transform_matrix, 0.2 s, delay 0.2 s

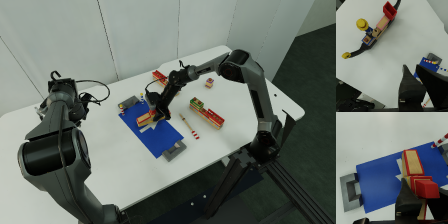R 362 -15 58, 5 50 -86, 99 -10 0, 31. L 372 280 199, 29 5 -96, 63 -76 15, 25. Camera -179 207 804, 55 -30 -78, -48 -88 0
right matrix: 0.085 0.995 0.053 0.362 0.858 -0.100 0.503 -0.015 0.506 0.003 -0.862 0.058; gripper: 0.031
left matrix: 0.718 0.635 0.287 0.372 0.650 -0.758 0.052 0.280 0.251 0.149 -0.957 0.199; gripper: 0.025

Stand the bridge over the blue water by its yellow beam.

right matrix: 0.345 0.907 0.241 0.429 0.783 -0.420 0.459 -0.125 0.518 0.030 -0.855 0.103; gripper: 0.000
left matrix: 0.718 0.635 0.286 0.372 0.650 -0.758 0.052 0.280 0.250 0.148 -0.957 0.198; gripper: 0.026
